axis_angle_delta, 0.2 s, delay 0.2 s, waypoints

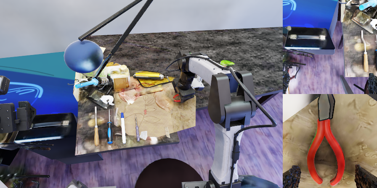R 418 -185 21, -2 0 -100, -97 -25 2, 64. L 208 365 313, 58 6 -82, 5 -100 -4, 94. Camera -1 32 709, 54 -3 -84, -5 -100 0

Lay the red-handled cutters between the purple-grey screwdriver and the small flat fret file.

right position: 0.0 0.0 -1.2; rotation: 0.10 -0.65 0.75 0.9; gripper: 6.5
left position: 0.0 0.0 -0.1; rotation: 0.09 0.97 -0.24 0.7
